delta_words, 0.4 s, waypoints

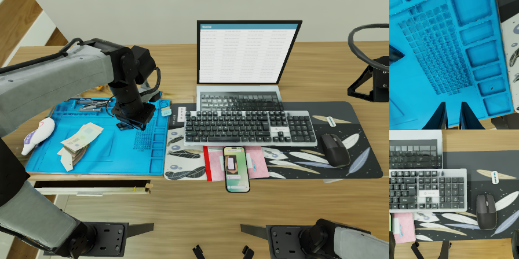R 346 260 213, 2 90 44, 100 -1 -1, 98. L -173 478 254, -4 100 -8, 94 1 -35, 14. Camera 564, -1 89 45, 100 1 0

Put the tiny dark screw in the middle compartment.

R right 0 tipaway 0 L right 31 down 6 near 50 tipnear 1 cw 8 close 1
